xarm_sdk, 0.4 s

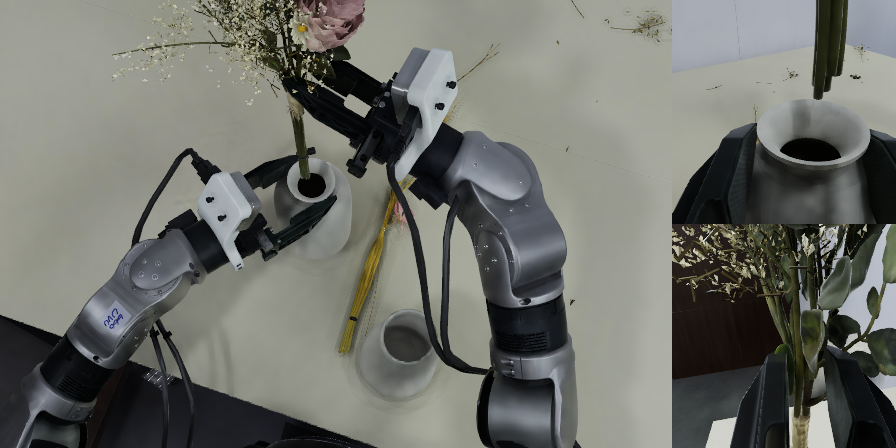R 363 128 364, 16 96 23, 98 -14 -13, 14. L 351 115 174, 80 -60 -4, -60 -80 0, 46. Camera 89 5 926, 29 10 -95, 32 -95 0
right.set_servo_cartesian([362.7, 127.6, 364.2, -28.2, -74.6, -70.6])
right.set_gripper_position(144)
left.set_servo_cartesian([350.5, 115.1, 173.6, 175.0, -88.0, -32.3])
left.set_gripper_position(478)

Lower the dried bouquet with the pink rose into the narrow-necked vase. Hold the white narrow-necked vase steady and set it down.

right.set_servo_cartesian([361.5, 121.6, 296.7, -35.4, -73.0, -65.3])
right.set_gripper_position(0)
left.set_servo_cartesian([350.5, 115.1, 173.1, 176.8, -87.9, -33.7])
left.set_gripper_position(5)
